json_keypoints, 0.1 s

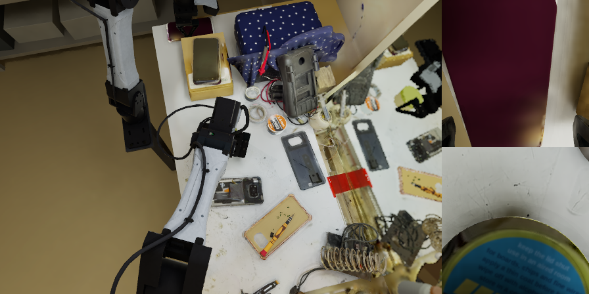R 245 183 14, 16 33 -93, 90 -44 0, 92. L 207 578 40, -7 -7 -100, -5 -100 7, 88. Camera 185 -47 743, 6 27 -96, 98 -21 0
{"right": {"points": [225.4, 143.0, 125.7, 195.0, 207.6, 14.3, 295.1, 158.0, 14.2]}, "left": {"points": [216.0, 586.5, 159.7, 204.5, 524.4, 44.2, 210.4, 632.3, 36.4]}}

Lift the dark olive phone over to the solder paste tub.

{"right": {"points": [225.1, 142.0, 154.8, 195.3, 210.1, 45.1, 296.3, 160.2, 44.5]}, "left": {"points": [220.7, 589.8, 213.9, 216.0, 534.2, 94.1, 222.0, 644.4, 93.6]}}
